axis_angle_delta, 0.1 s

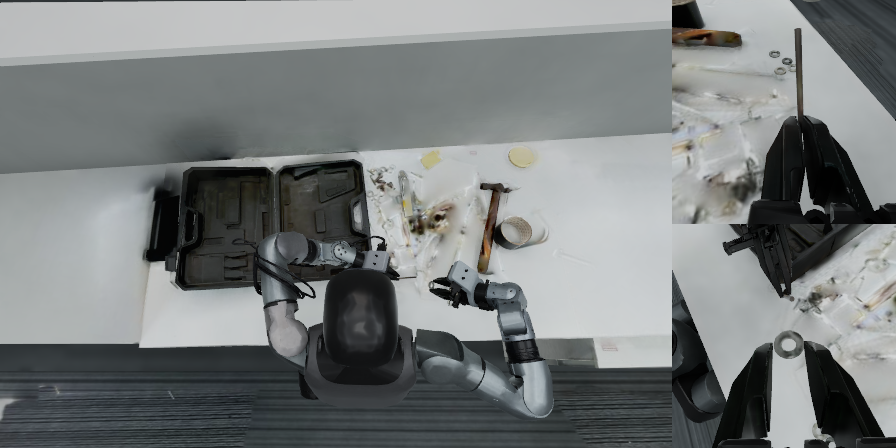R 150 -189 142, 24 72 -65, 86 -47 -20, 20. L 181 -100 85, -26 -89 -38, -96 27 3, 3. Camera -2 44 1022, 33 2 -94, 3 -100 -1

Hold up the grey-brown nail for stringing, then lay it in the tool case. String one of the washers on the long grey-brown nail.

right position: 0.3 0.7 0.3; rotation: 0.90 0.16 -0.40 3.8; gripper: 0.9
left position: 0.0 -1.6 -0.2; rotation: -0.38 -0.01 0.93 8.5; gripper: 0.0
